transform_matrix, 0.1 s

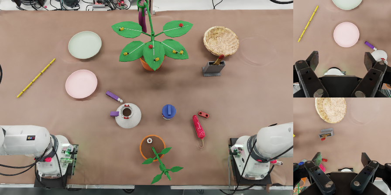R 534 -517 518, -7 -2 -100, -9 -100 3, 85. L 478 459 542, -4 3 -100, 5 -100 -3, 77. Camera -84 17 1053, 35 1 -94, 0 -100 -1
right matrix: 0.994 -0.088 -0.070 0.534 -0.090 -0.996 -0.024 -0.517 -0.067 0.030 -0.997 0.518; gripper: 0.085
left matrix: 0.998 0.047 -0.039 0.478 0.048 -0.998 0.027 0.459 -0.038 -0.029 -0.999 0.542; gripper: 0.077

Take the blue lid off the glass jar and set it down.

left matrix: 0.998 0.051 -0.033 0.458 0.052 -0.998 0.026 0.421 -0.032 -0.028 -0.999 0.527; gripper: 0.063
